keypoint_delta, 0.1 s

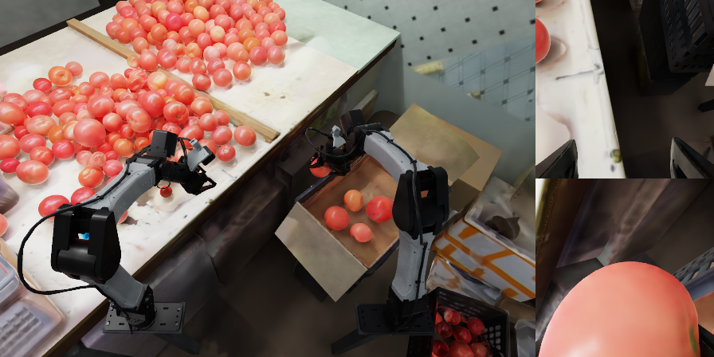R 187 816 604, -53 83 14, 84 54 -3, 64. L -170 785 537, 57 74 36, 62 -10 -78, 59. Camera 923, 2 82 57, 100 -2 0

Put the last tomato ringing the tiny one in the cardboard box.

R530490498543539510550505502 L476501493470523518456521490
